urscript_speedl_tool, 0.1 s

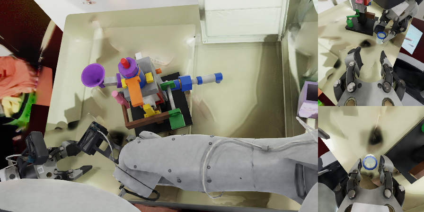R -266 813 177, -41 87 26, 53 0 85, 49. L -374 783 168, 82 39 41, 47 -6 -88, 50. Camera 847, -21 92 34, 97 23 0

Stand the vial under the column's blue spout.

speedl(in_tool([0.000, 0.000, 0.000, 0.00, 0.00, 0.00]), a=5) # right
rq_move(152) # right
speedl(in_tool([0.000, 0.000, 0.000, 0.00, 0.00, 0.00]), a=5) # left
rq_move(147) # left
